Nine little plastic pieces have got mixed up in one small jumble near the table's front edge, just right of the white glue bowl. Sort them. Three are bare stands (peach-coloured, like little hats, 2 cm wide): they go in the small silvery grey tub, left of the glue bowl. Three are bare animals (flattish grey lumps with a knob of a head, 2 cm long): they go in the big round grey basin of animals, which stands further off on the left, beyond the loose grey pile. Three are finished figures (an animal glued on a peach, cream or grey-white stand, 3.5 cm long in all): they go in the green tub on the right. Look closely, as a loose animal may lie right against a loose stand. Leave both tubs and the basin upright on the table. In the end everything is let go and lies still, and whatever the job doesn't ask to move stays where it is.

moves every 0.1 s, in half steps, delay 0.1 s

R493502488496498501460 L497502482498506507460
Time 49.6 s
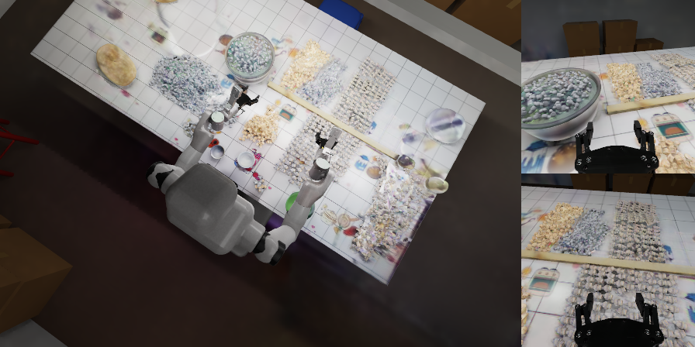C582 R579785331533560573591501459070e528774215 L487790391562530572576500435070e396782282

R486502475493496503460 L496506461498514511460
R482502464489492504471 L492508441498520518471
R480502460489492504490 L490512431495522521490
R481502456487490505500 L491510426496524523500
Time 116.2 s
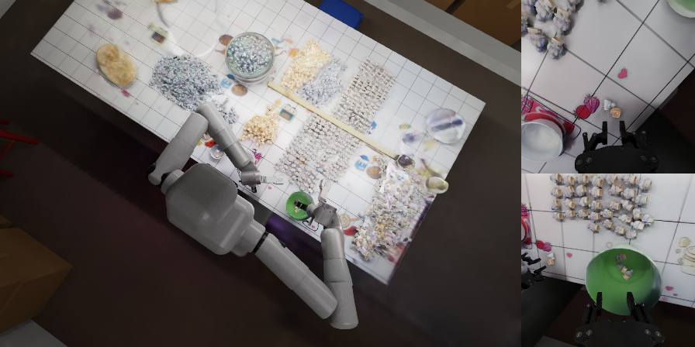C582 R544791244481597513586523455041e558696163 L488818271503600499507498400021e442725332

L506504493
L503502497
hold
hold
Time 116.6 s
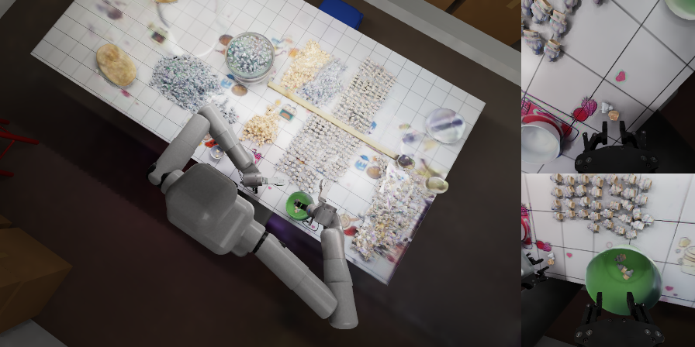C582 R544791244481597513586523455041e558696163 L489818270502600499507499400021e444726331

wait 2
L499506498500500500508
L500512500500500500508
L497512499500500500506
L497512499
L499514498e493522498
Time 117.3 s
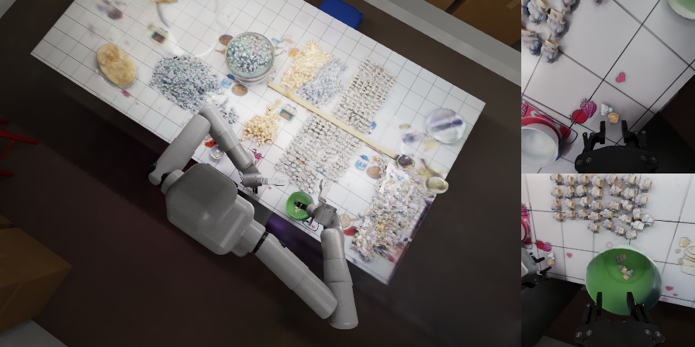C582 R544791244481597513586523455041e558696163 L489820270502600499507499400028e444727331

L500510500e491522499
L499510498
L500512500
L500512500
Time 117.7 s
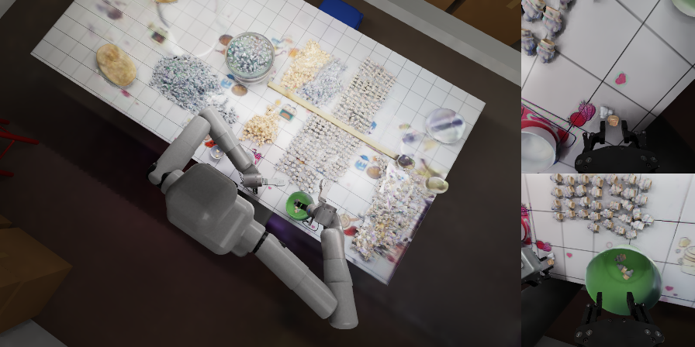C582 R544791244481597513586523455041e558696163 L489822270502600499507499400028e443730330

L497512499
L500512500
L497508499
Le494510500
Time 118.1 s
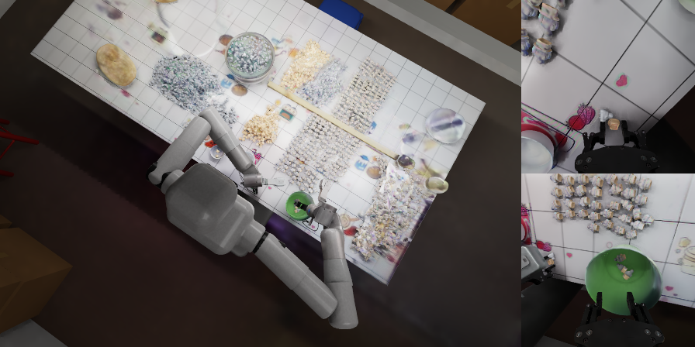C582 R544791244481597513586523455041e558696163 L489824270502600499508499400028e443731330

Le494510500
hold
hold
hold
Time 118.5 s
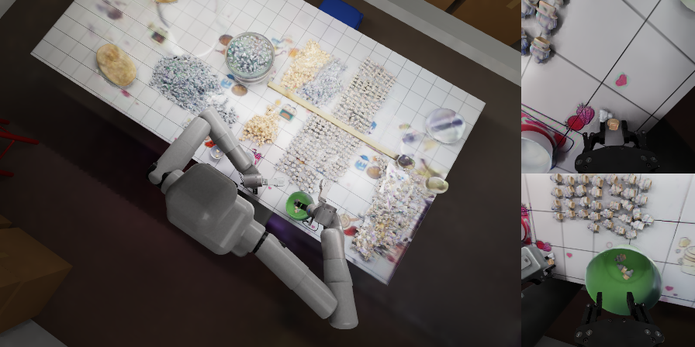C582 R544791244481597513586523455041e558696163 L489825269502600499508499400028e442733330

hold
L501498502500500500472
L500498500500500500472
L500500500500500500482
L500500500500500500487
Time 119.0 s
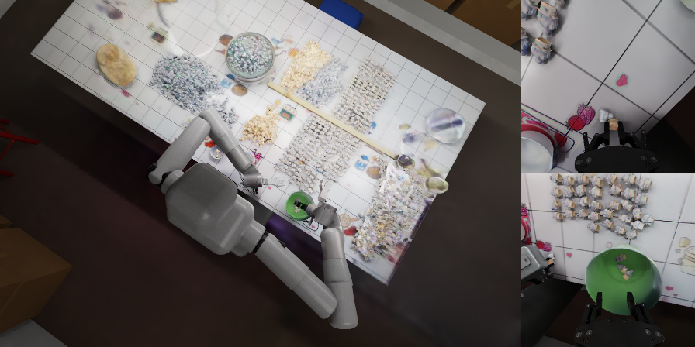C582 R544791244481597513586523455041e558696163 L489825270502600499508499400014e442732330

L500500500500500500487
L500500500500500500487
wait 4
L498476501
L497452503
L489444517498502494490
L477448530496504491490
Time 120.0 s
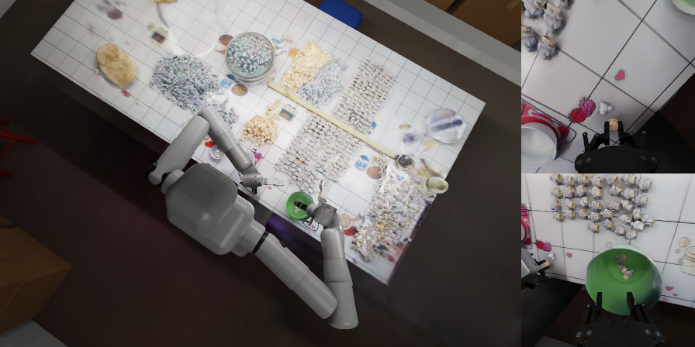C582 R544791244481597513586523455041e558696163 L487819270502600498507498400014e441729332

L460462541498504494490
L455474545e442454533
L452486549498502501490e438456528
L452492553
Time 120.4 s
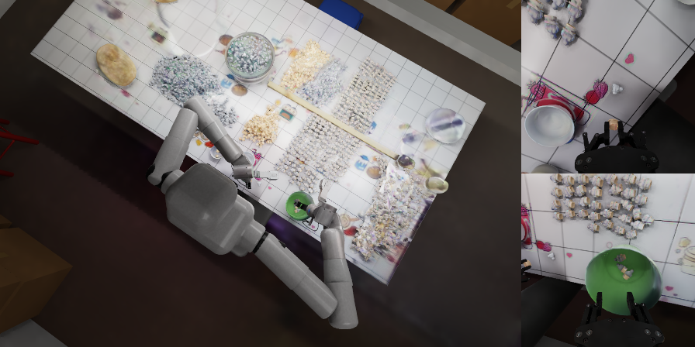C582 R544791244481597513586523455041e558696163 L480812277505600496505496400014e429722338

L449496552500500500490
L448498548
L446498549499500498490
L448498548
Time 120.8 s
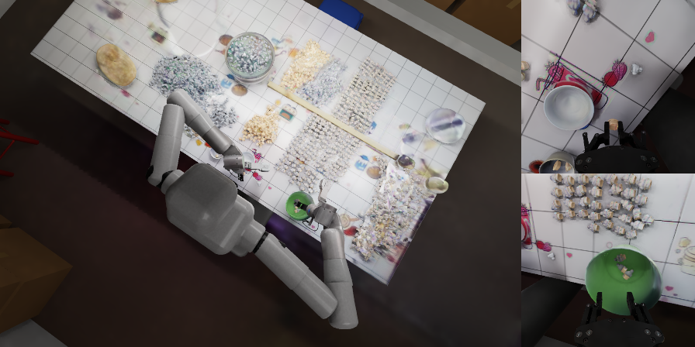C582 R544791244481597513586523455041e558696163 L470811287506600496503495400014e414718342

L446498549
L448498548
L448498548
L448498548
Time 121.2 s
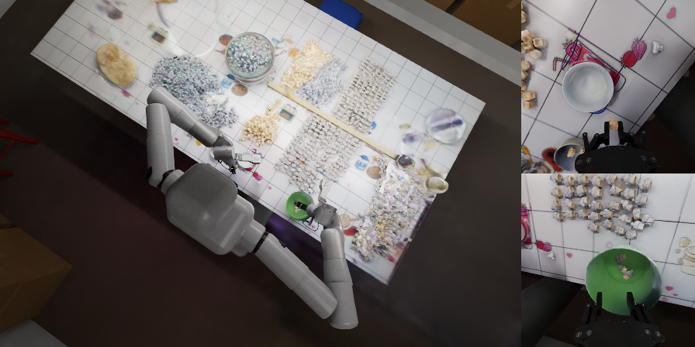C582 R544791244481597513586523455041e558696163 L460811296507600495503495400014e397715342

L447498546
L445496547
L447498546
L448500548503496501490
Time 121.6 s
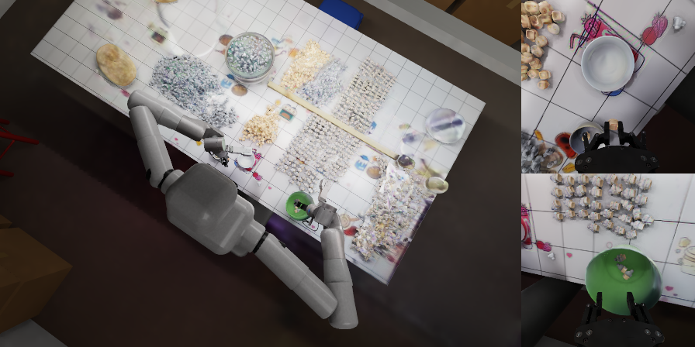C582 R544791244481597513586523455041e558696163 L450811306506600495502495400014e381713338

L468500528
L474508521e481484490
L473516523501500502490e484484491
L469518529
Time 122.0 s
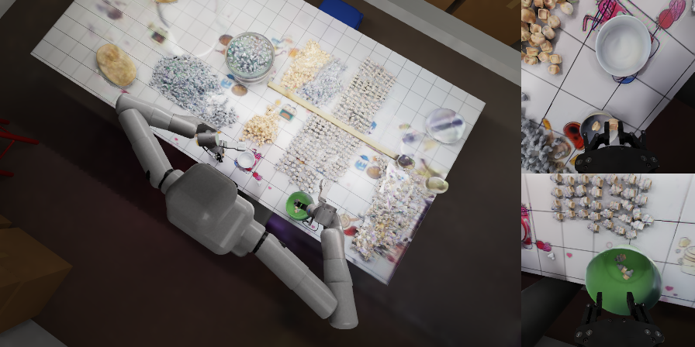C582 R544791244481597513586523455041e558696163 L443812312506600496503496400014e372711334

L481510518
L488512509
L491518510
L490520508
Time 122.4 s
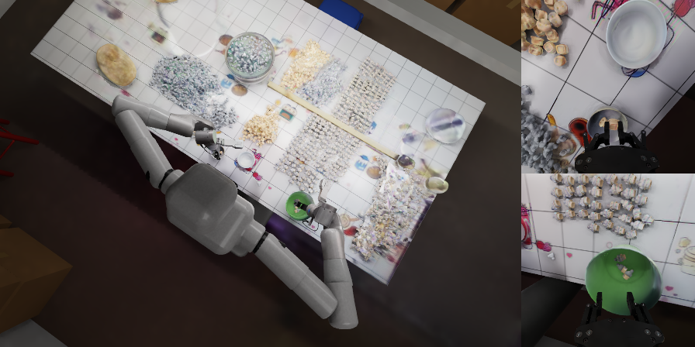C582 R544791244481597513586523455041e558696163 L440814315506600497504497400014e369711333

L490518506
L491516505
L491516504e506498504
L493516503e506498504
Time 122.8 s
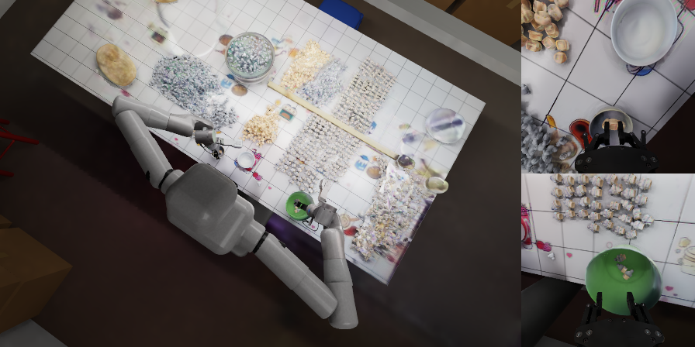C582 R544791244481597513586523455041e558696163 L438817316506600497504497400014e369711333

L494512507
L498506505
L498504501
hold
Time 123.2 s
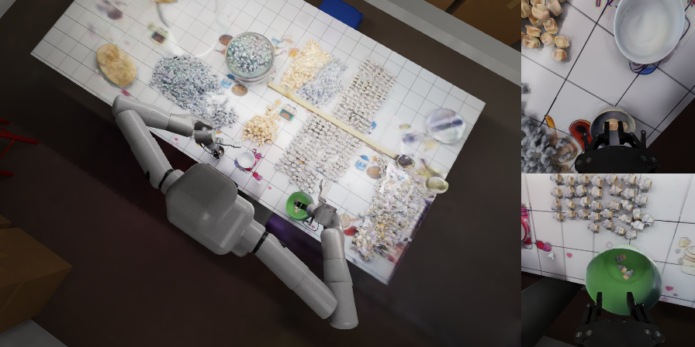C582 R544791244481597513586523455041e558696163 L438819317505600497504497400014e370711333

hold
L497502499501500502514
L497502499501500502508
L499500498500502500506
hold
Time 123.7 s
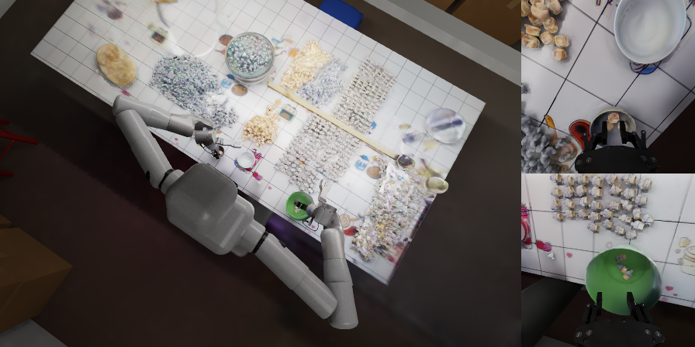C582 R544791244481597513586523455041e558696163 L438819317505600497504497400022e370711333

hold
hold
L510476494
L518450486499500498500
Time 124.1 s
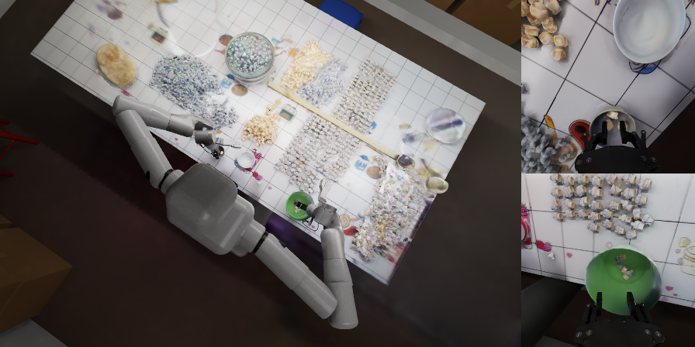C582 R544791244481597513586523455041e558696163 L437819316504600497504497400022e370711333

L541450478500504496500
L550464470499504496500
L558482462499506496500
L561494463500506496500
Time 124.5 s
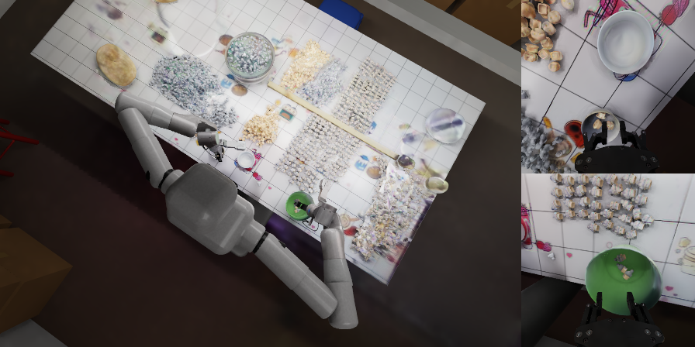C582 R544791244481597513586523455041e558696163 L444811311505600495503495400022e375709336

L558500456499506498500
L558502456497506499500
L559504458
L559504460e595502517
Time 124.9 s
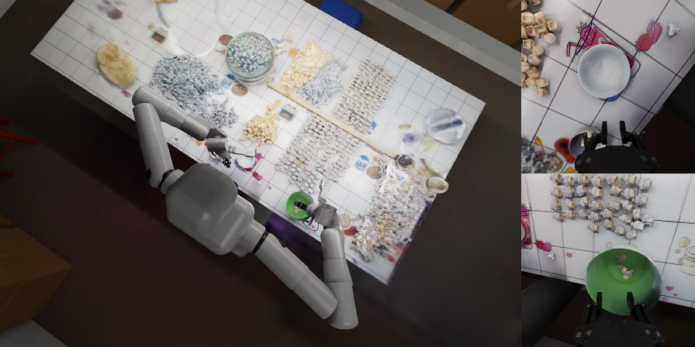C582 R544791244481597513586523455041e558696163 L456811302506600494500494400022e390710341

L559504458500504500500e594504511
L559502460
L561502457
L560502455502502499500
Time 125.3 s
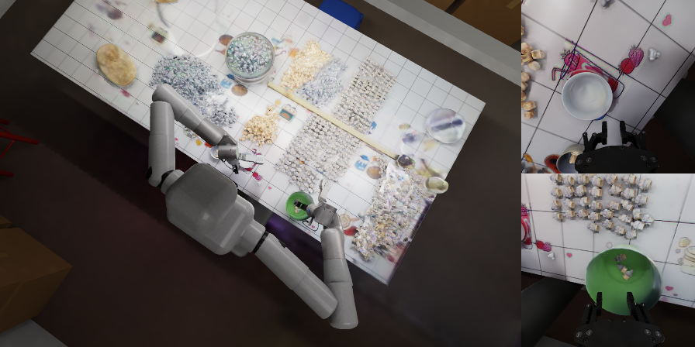C582 R544791244481597513586523455041e558696163 L467811294506600494499494400022e408711343

L558504456
L559504453503502501500
L557506454
L559508453502500499500e572534476
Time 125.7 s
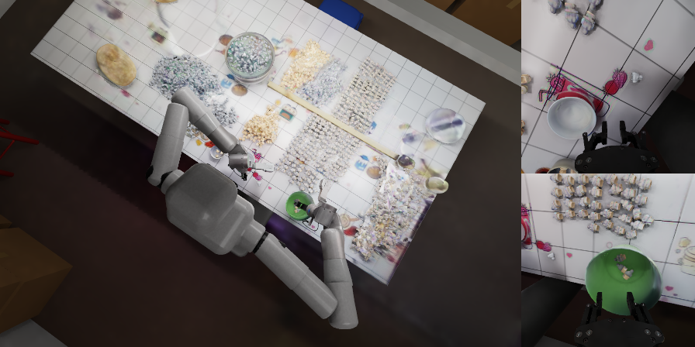C582 R544791244481597513586523455041e558696163 L477812285505600496499496400022e425714341

L553512460503498501500e563538474
L545514461
L538512470502500499500
L521508483
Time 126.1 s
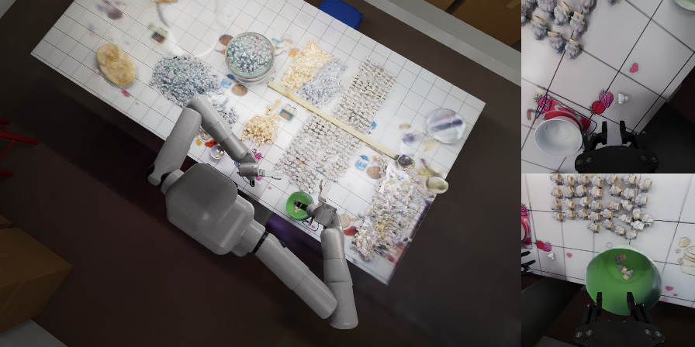C582 R544791244481597513586523455041e558696163 L487814278504600497500497400022e437719336

L518508485
L518510486501498502500
L518510486
L517508489e511524489
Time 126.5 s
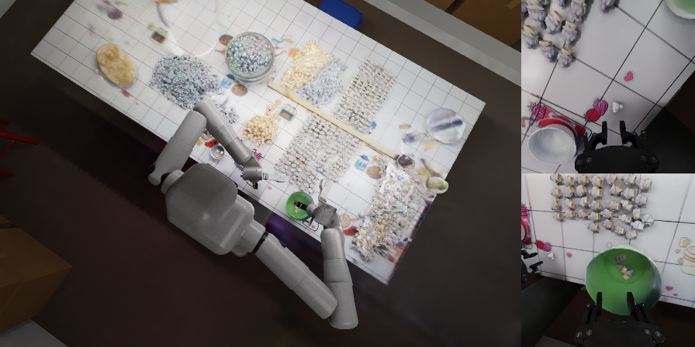C582 R544791244481597513586523455041e558696163 L490816275503600498500498400022e441721334

L513508490e507526491
L512508487
L513506490501500502500
L513506490
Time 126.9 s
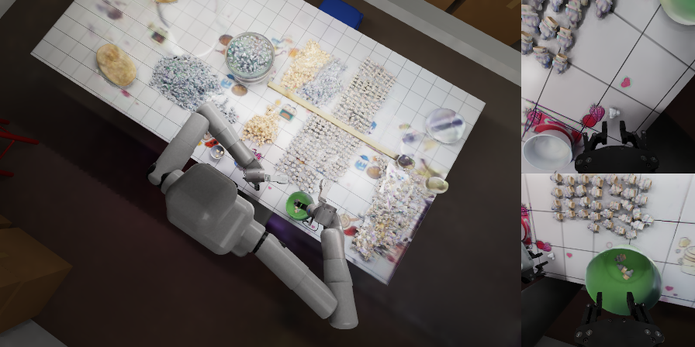C582 R544791244481597513586523455041e558696163 L492818274502600499500498400022e443724332

L510504494
L505500496
L502500499e496510500
Le496510500
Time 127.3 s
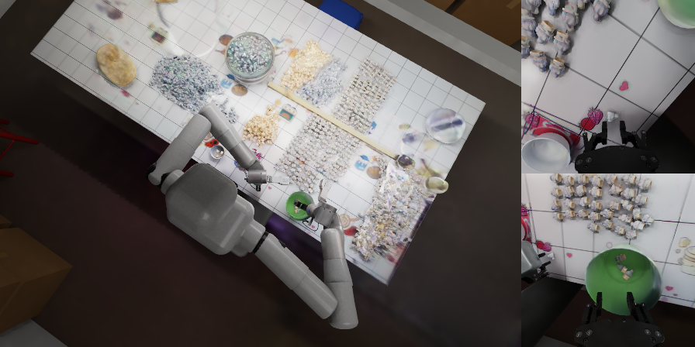C582 R544791244481597513586523455041e558696163 L493818273502600499500499400022e445725331

hold
hold
hold
L503506501499500498509
L503512501500500500509
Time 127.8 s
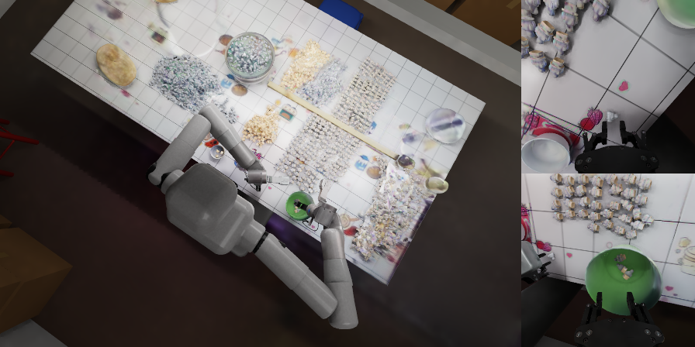C582 R544791244481597513586523455041e558696163 L494818273502600499500499400023e445726331

L498512501500500500507
L497514499
L497516499
L497514499
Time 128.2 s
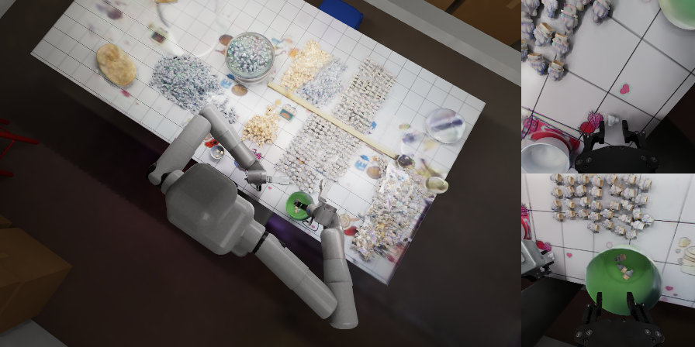C582 R544791244481597513586523455041e558696163 L494821273503600499500499400030e444727330

L497514499e494524496
L497516499e494526496
L497514497
L499512498
